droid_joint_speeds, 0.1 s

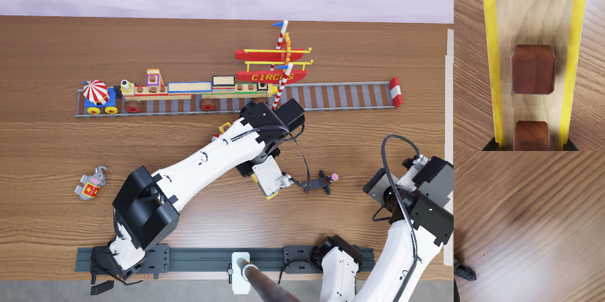R joints -40 52 46 -59 0 0, 162 -381 167, 33 -26 -91, -63 -77 -1, 70. L joints -53 117 104 -78 2 95, 231 -58 148, -4 -1 -100, -54 84 1, 31. Camera 40 21 912, 28 -2 -96, 0 -100 2

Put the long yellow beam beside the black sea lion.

[0.00, 0.00, 0.00, 0.00, 0.00, 0.00, 0.27, -0.25, 0.34, 0.26, 0.10, 0.01, -0.01, 1.00]
